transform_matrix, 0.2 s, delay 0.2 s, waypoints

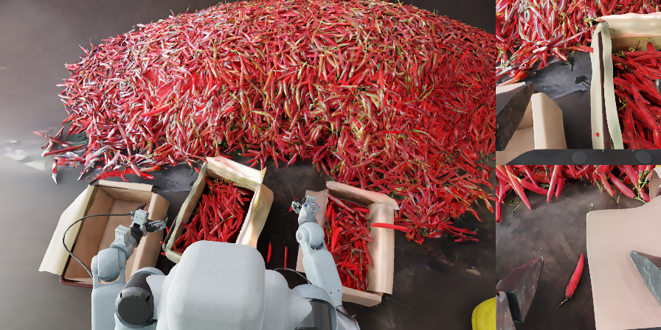R 454 -285 232, 68 -6 -73, -9 -100 0, 77. L 304 337 393, 80 -19 -57, -23 -97 0, 101. Camera 33 -37 1537, 40 3 -92, 10 -99 2
right matrix: 0.728 -0.094 0.680 0.454 -0.071 -0.996 -0.061 -0.285 0.682 -0.004 -0.731 0.232; gripper: 0.077
left matrix: 0.553 -0.234 0.800 0.304 -0.132 -0.972 -0.193 0.337 0.823 0.002 -0.568 0.393; gripper: 0.101

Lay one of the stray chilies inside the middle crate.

right matrix: 0.786 -0.331 0.523 0.476 -0.251 -0.943 -0.220 -0.258 0.565 0.041 -0.824 0.178; gripper: 0.057
